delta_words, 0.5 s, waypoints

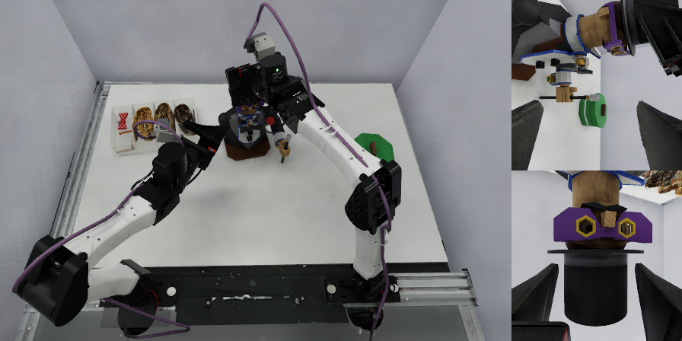R -6 664 658, -44 34 83, -88 0 -47, 92. L -83 722 516, 33 15 93, 36 -93 2, 91. Camera 962, 2 87 50, 100 -3 0

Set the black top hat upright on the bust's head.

R right 19 up 12 near 34 tipaway 0 open 1 L right 0 tipaway 0 open 1
